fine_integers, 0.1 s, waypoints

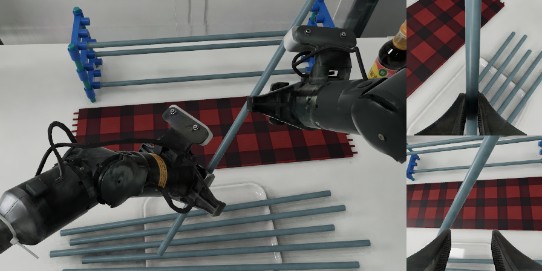R 330 -120 302, 62 23 -75, 11 -97 -21, 42. L 267 -2 191, 34 -54 -77, -71 -68 16, 12. Camera 11 12 717, 54 -3 -84, -3 -100 1
33028,-12011,30215,-27397,-479,-9689,4174,26703,-206,19077,24501,-9676,7662,1187

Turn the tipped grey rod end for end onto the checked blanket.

31733,-7650,29959,-25787,2932,-9037,4225,22742,-279,18987,24481,-6542,6384,0
